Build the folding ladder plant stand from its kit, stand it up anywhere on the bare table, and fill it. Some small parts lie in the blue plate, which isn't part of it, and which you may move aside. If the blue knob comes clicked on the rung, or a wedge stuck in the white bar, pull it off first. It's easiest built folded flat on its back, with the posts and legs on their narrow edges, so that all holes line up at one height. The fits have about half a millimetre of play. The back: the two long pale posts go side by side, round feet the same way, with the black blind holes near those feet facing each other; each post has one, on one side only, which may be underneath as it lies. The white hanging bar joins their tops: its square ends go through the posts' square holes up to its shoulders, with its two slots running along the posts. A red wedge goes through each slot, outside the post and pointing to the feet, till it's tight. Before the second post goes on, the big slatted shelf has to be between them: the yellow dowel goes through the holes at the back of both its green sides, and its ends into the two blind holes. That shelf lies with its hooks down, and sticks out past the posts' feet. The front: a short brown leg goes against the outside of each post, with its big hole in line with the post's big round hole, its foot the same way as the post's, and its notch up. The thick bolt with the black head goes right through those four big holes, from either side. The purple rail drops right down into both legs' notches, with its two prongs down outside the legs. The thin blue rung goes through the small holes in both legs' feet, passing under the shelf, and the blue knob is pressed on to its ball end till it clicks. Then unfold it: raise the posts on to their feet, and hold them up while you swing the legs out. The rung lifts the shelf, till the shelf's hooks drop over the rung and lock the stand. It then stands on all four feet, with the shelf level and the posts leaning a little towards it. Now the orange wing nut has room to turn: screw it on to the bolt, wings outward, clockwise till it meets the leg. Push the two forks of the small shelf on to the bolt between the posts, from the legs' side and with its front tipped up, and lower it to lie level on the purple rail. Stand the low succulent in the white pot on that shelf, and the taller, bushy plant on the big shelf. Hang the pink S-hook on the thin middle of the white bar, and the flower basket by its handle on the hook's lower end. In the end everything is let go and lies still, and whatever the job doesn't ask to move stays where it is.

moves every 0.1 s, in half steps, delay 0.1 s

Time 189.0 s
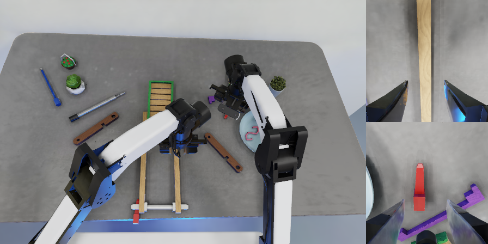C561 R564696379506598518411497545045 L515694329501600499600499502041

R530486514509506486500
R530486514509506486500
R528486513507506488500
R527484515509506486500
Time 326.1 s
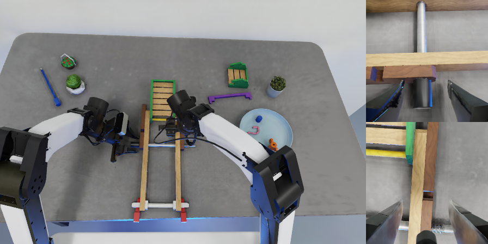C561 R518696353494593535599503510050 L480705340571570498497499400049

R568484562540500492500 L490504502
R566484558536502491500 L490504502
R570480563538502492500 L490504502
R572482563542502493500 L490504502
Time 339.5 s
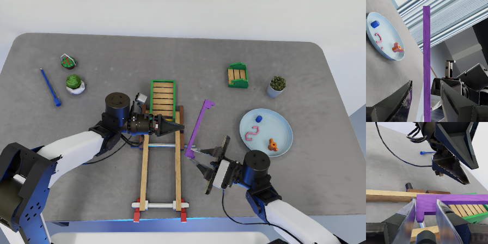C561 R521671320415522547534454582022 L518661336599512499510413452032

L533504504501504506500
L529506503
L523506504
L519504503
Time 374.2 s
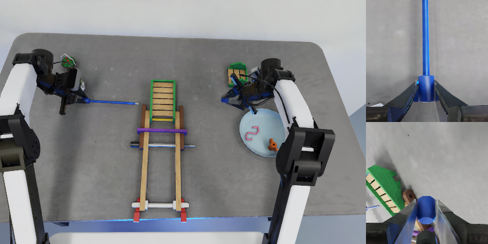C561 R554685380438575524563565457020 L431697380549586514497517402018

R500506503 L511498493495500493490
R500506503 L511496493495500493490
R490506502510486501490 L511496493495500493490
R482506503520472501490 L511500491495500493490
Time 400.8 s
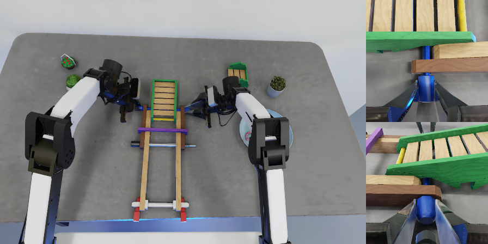C561 R522705377408539500499496600020 L479705379551585513499516401017

R507502504 L494506498
R507502504 L494506498
R507502504 L493506499
R507502504 L494506498
R507502504 L496506499
R507502504 L496506499
R504502501 L498504499
R500500500500500500490 L501502498500500500490
R500500500500500500531 L501502498500500500531
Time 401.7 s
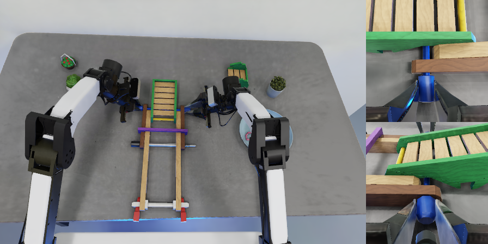C561 R522705377408539501499496600020 L479705379551585513499516401017

R501500498500500500531 L501502498500500500531
R500498500500500503526 L500502497499502502525
R503494503502500504507 L491492498499500502506
R503490505 L488490498
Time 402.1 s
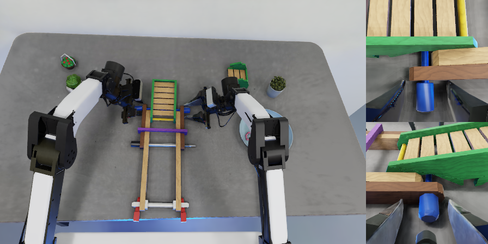C561 R522706376409541500499497600050 L480707378551585513498516401047

R503490505 L488490498
R503490505 L488490498
R519482505 L480474496
R535472505 L471460491
R549466504 L464444490
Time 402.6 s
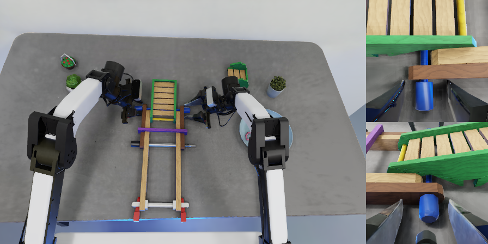C561 R523705376409541500498498600050 L479706378551585512499515401047

R554462504 L462436492
R540460489504494501493 L457442477500494500500
R525460476508486496493 L453446463497486500500
R506462461515478492495 L449450452497474500500
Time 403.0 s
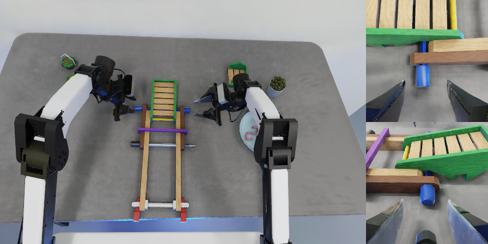C561 R531700376409542499497496600046 L474698375551585513502514401047

R499464455519476487500 L446456447497468500500
R495470465517480489500 L454466461499472502500
R496470468517480489500 L451468465499472502500
R498474462517478486500 L448468454496468502500
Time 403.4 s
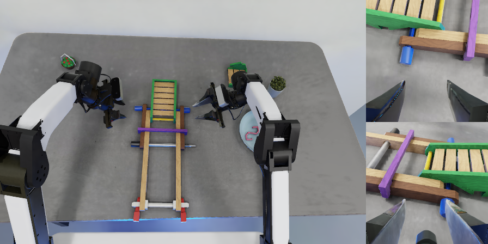C561 R530695368414549490482489598043 L467692366549585519518511402047

R499476467515482489500 L452468460497472503500
R497478466516480490500 L452464460499470502500
R497482463516478487500 L449466452496468502500
R499482467515482489500 L452468457497472503500
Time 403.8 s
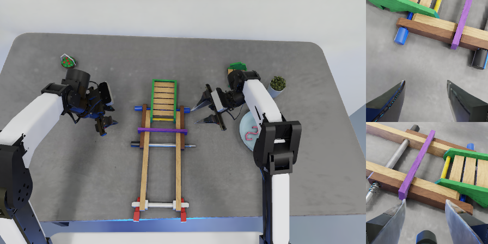C561 R529692361420558483468483593043 L460688357546586524535508407047

R494484466515480489500 L452468457497470503500
R497488463516478487500 L449468449497468503500
R497490469515482489500 L452470457497472503500
R496488468516482490500 L452470457497472503500
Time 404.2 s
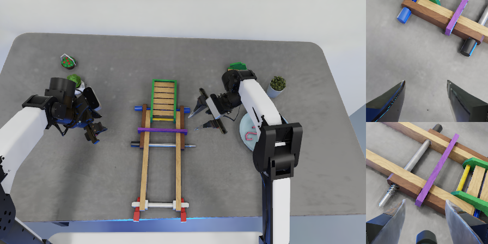C561 R527690354428566478454479586043 L453684349541586530551506414047

R497492466519478487500 L448470446495468503500
R496492473516482490500 L452470452495472503500
R493494471516480490500 L453472450496470502500
R497496466519480487500 L448472444495468503500
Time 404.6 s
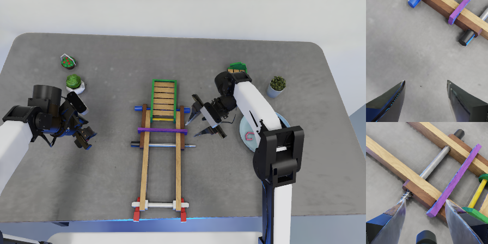C561 R526690347437574475441476577043 L446679341535587535565504424047

R497494472516482490500 L453472450496472505500
R493492474516480490500 L453472450495470503500
R494496469517478489500 L449474442493468502500
R495494472516482490500 L453474447495472503500
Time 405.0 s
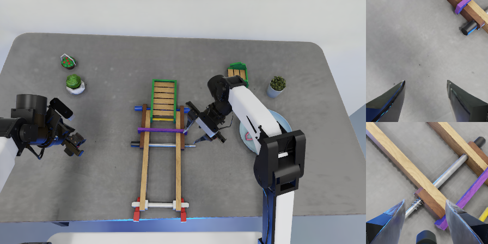C561 R525690341448581473429476566043 L439675333529588538578501437047

R495492472517482489500 L454474446495472503500
R497496469519480487500 L449472439495468503500
R495494472515482489500 L455476444495472503500
R493496474516480490500 L455474444495472503500
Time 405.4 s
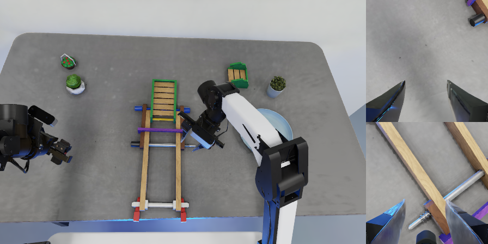C561 R523690334459588475418477553043 L432670324522589540588500452047

R494498469517478489500 L452472439495468503500
R493496474516482490500 L455476444495472503500
R493496471517480489500 L457474443495472503500
R494500464520476485500 L454470440495470503500
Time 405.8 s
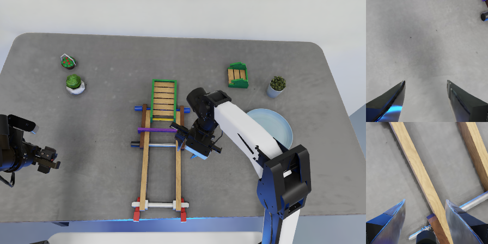C561 R522690328470593478410480540043 L425667315516590541595498468047

R489502454521470484500 L460470445496474505500
R488506456521470484500 L469478453496480505500
R491508461521474484500 L482486469498488506500
R491504467520476485500 L490490481499494504500
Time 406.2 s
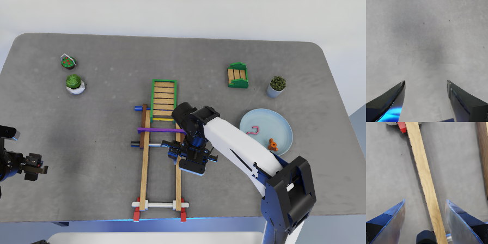C561 R519692318485598485403488520043 L419663308510591540598497483047

R494502476516482490500 L495492488
R495500481512486492500 L495492488
R496500486511488493500 L495492488
R496500486509490495500 L495492488
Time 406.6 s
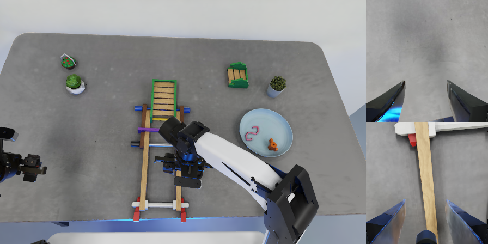C561 R518693313495600492400495506043 L419663308509591540599497484047

R498498490508492496500 L496492489
R496498492507494498500 L496492489
R495498493506494499500 L495494493
R496498492506494499500 L495494493
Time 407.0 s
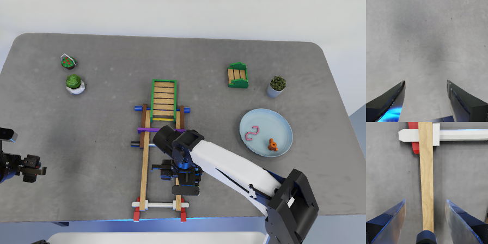C561 R517694310499600496400499500043 L419663307509591540599497484047

R498496493506494499500 L495494493
R497496497 L495494493
R499496502 L495494493
R499494504 L495494493
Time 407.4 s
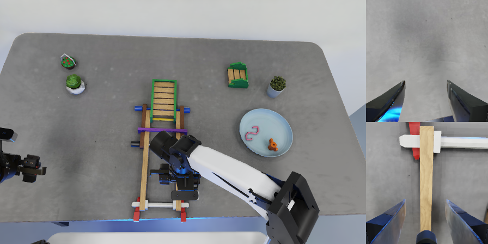C561 R517695308501600499400501496043 L419663307509591540599497485047

R500494503 L495494493
R499494504 L496494492
R499494504 L497496495
R499494504 L498496496
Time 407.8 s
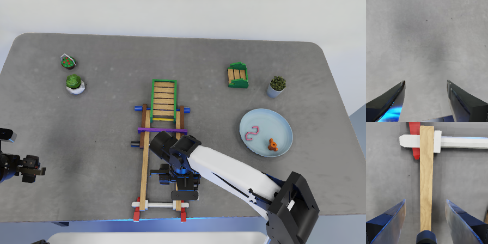C561 R517695308501600499400501496043 L419662307509591540599497485047

R499494504 L498498496
R499494504 L498498496
R500494503 L498496496
L498498496
L498498496
L498498496
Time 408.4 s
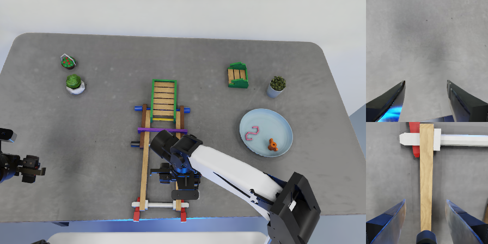C561 R517694309501600499400501497043 L419662307509591540599497485047

L498498496
L498498496
L498498496
hold
hold
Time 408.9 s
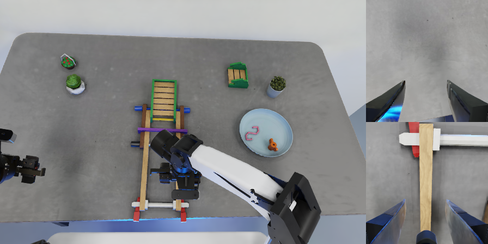C561 R517694309500600499400500497043 L418662307508591540599498485047

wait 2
R500516500
R500532500
R499540502
R499538502
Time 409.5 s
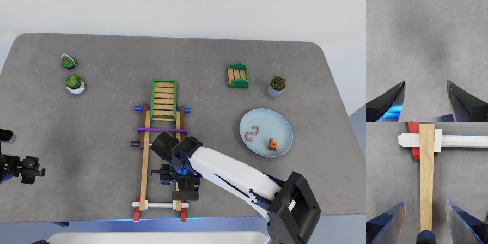C561 R517698308500600499400500497043 L418662306508591540599498485047

R499532502
R499526502
R499524502
R500522500
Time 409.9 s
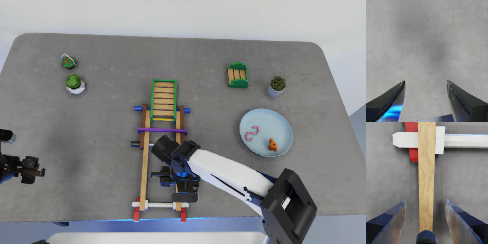C561 R517702309500600499400500497043 L418662306508591540599499485047

R500516500
R500516500
R500518500
R501518498
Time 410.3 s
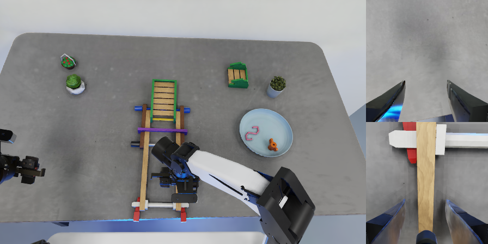C561 R517704309499600500400499497043 L418662306508591540599499485047

R500512500500498497494
R500508500500498497494
R500504500
hold
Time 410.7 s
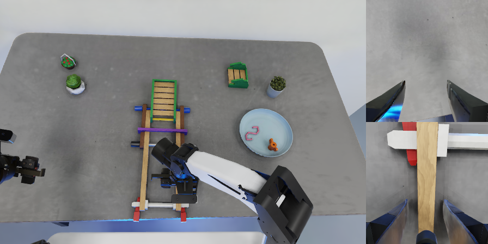C561 R517706309500600499400500496037 L418662306508591540599499485047

hold
R501504498
R501504498
R503504500
R503504500
R503504500
R503504500
R503504500
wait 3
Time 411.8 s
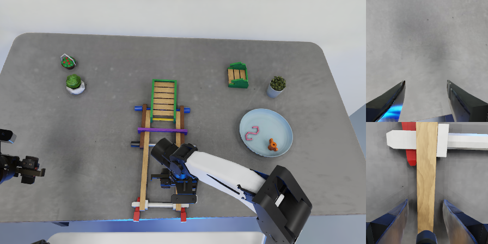C561 R517706309500600499400500496037 L418662306508591540599499485047

hold
R500500500500500500463
R500500500500500500463
R500500500500500500477
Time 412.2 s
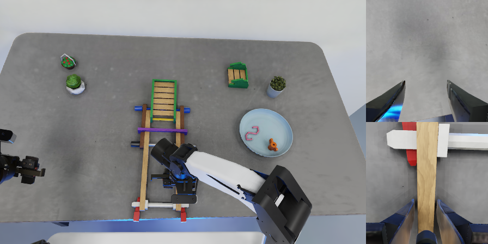C561 R517706309501600499400501496020 L418662306508591540599499485047

R500500500499500502485
R500500500499500502485
R500500500500500500485
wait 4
R500488497494500501490
R501476496489500501490
R495464491483506502490
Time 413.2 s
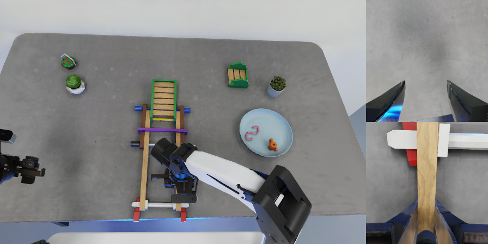C561 R517705309501600498400501496016 L418662306508591540599499485047

R487456487481512505490
R473456483479522506490
R466458482481532505490
R458462485482540503490
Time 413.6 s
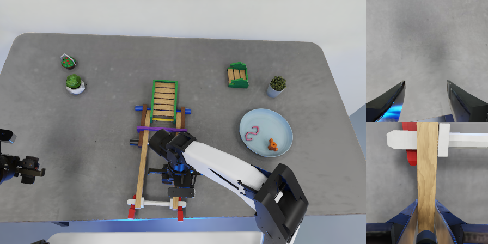C561 R514699307499599488400499503016 L418662306508591540599499485047

R458464488482544503490
R460466492485546503490
R458468494485548503490
R459468497485548503490
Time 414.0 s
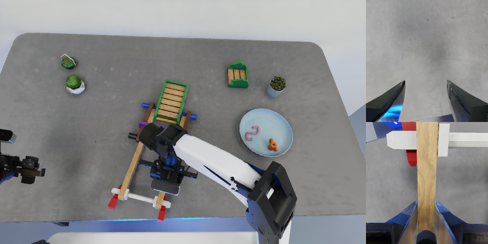C561 R506693306493598481403498525016 L418662306508591540599499485047

R457468501486548504490
R456470505488548505490
R457472511488546505490
R456472512489546507490
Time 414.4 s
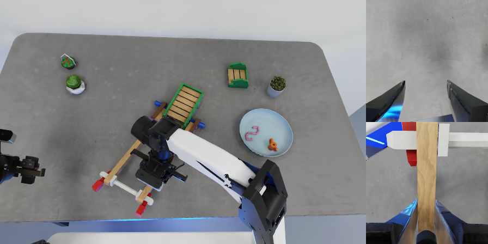C561 R497689306485596477413498548016 L418662306508591540599499485047

R457470514489546507490
R457470517489548507490
R458470522489548509490
R460472526489546509490
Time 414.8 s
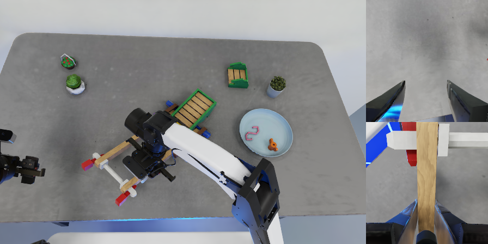C561 R489685309476594478428498569016 L418662306508591540599499485047

R460472532491546511490
R460472532494546510490
R462470533494546510490
R462470536493546512490
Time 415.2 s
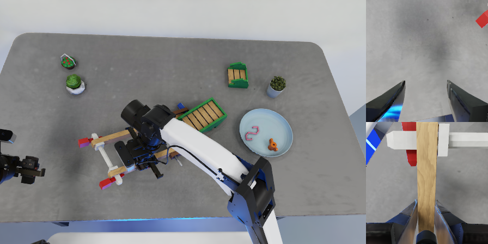C561 R483681314467593482447498585016 L418662306508591540599499485047

R464470540494546513490
R467470543494546513490
R471470544495546512490
R480476530497532510490
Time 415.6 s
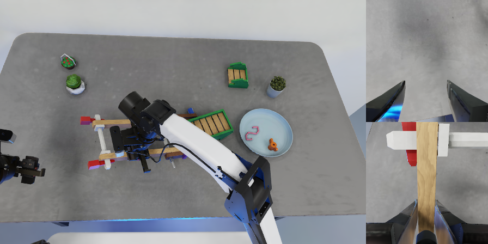C561 R477678320459590489470498595016 L418662306508591540599499485047

R483478530498530509490
R481478531499528510490
R482476534499530510490
R487480525501520508490
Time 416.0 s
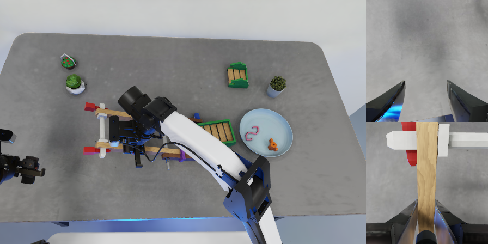C561 R474676325455589495486498599016 L418662306508591540599499485047

R489482522502518507490
R489482522502518507490
R488480524501520508490
R488480524501518508490
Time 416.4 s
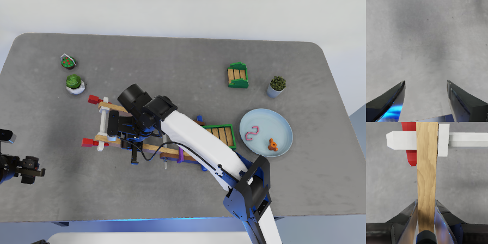C561 R473675328453588500497498600016 L418662306508591540599499485047

R488482524501518508490
R488482524501518508490
R490482518502514507490
R493484512502508507490
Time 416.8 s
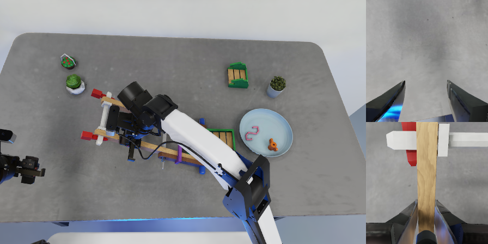C561 R472674330452588503503498600016 L418662306508591540599499485047

R492486509502504507490
R492484509502504507490
R494484508502504507490
R494484508502504507490
R494484508502504507490
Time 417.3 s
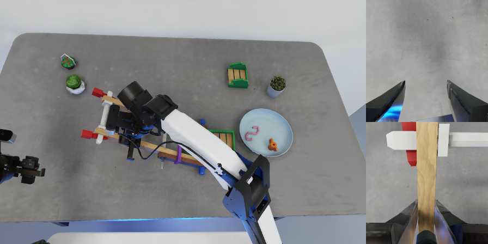C561 R472674330452587504505498600016 L418662306508591540599499485047

R494482508502504507490
R494482508502504507490
R494482508501504506490
R494482508501504506490
R494482508502504507490
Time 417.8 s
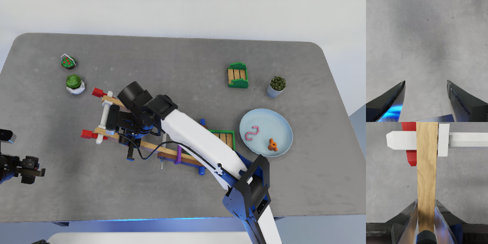C561 R472674330452587504505498600016 L418662306508591540599499485047

R492486506503502505490
R492486506503502505490
R493484505503502505490
R493484505503502505490
